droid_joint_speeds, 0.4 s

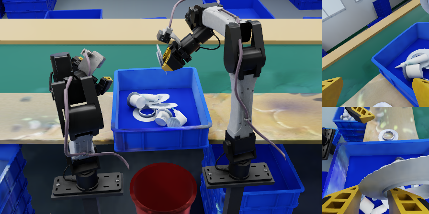R joints 13 100 93 -73 -48 -69, 315 -34 239, -4 76 -65, 100 -1 -8, 31. L joints 15 59 27 14 45 36, 327 199 218, 84 -50 -22, -54 -74 -39, 89. Camera -766 83 857, 80 -8 -59, -9 -100 0

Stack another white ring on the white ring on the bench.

[0.00, 0.00, 0.01, 0.00, -0.01, 0.00, 0.70, -0.40, 0.75, 0.09, 1.30, 0.48, 0.18, 0.04]
